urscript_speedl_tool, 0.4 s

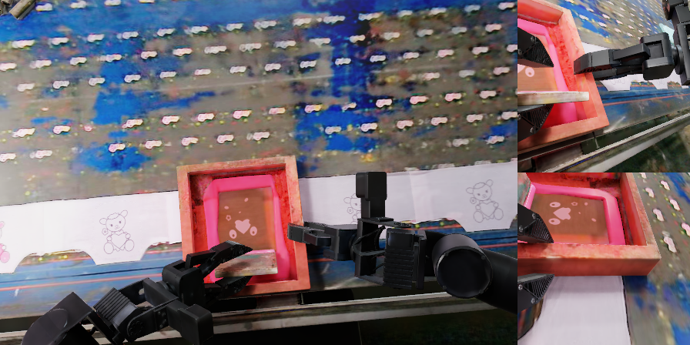R 81 960 71, -55 81 21, 83 54 8, 36. L -26 918 8, 74 58 34, 6 45 -89, 43. Camera 994, 0 98 19, 100 0 0

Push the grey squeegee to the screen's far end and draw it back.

speedl(in_tool([0.000, 0.000, 0.000, 0.00, 0.00, 0.00]), a=5) # right
rq_move(179) # right
speedl(in_tool([-0.021, 0.009, 0.011, -0.19, 0.00, -0.22]), a=5) # left
rq_move(219) # left
